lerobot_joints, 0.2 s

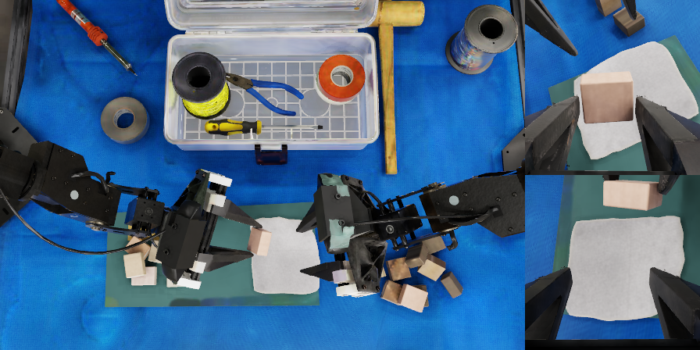R joints 17 3 42 -6 0 21, -119 -51 82, -19 69 -70, 98 10 -17, 52. L joints -16 8 48 -12 -28 22, -106 27 84, -15 -87 -47, -94 28 -22, 33. Camera -159 6 785, 20 1 -98, 1 -100 -1
{"right_j1.pos": 16.6, "right_j2.pos": 2.5, "right_j3.pos": 42.1, "right_j4.pos": -6.1, "right_j5.pos": 0.0, "right_j6.pos": 20.7, "right_grip.pos": 82, "left_j1.pos": -16.4, "left_j2.pos": 8.2, "left_j3.pos": 47.7, "left_j4.pos": -12.5, "left_j5.pos": -28.3, "left_j6.pos": 21.9, "left_grip.pos": 53}

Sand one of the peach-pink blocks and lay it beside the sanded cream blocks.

{"right_j1.pos": 16.9, "right_j2.pos": 6.4, "right_j3.pos": 38.4, "right_j4.pos": 2.7, "right_j5.pos": 8.2, "right_j6.pos": 3.9, "right_grip.pos": 84, "left_j1.pos": -13.7, "left_j2.pos": 10.8, "left_j3.pos": 44.2, "left_j4.pos": -5.7, "left_j5.pos": -21.4, "left_j6.pos": 10.2, "left_grip.pos": 0}
